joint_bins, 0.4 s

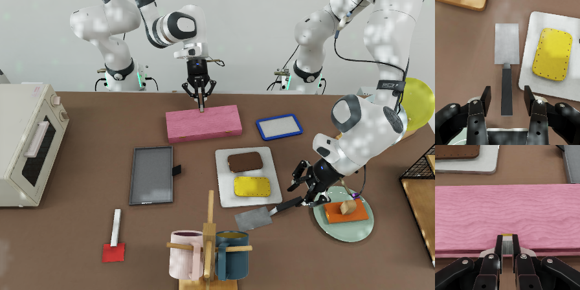R joints 19 -19 45 -159 -74 153 126, 263 -55 66, 71 11 -70, 14 -99 -1, 13. L joints 31 28 -48 -111 -13 143 76, 655 231 84, 14 -48 -86, -96 -27 0, 50. Camera 1059 -28 894, -59 3 -81, 2 100 3

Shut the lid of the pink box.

122 134 145 128 107 114 158 1 128 128 128 128 128 128 128 146
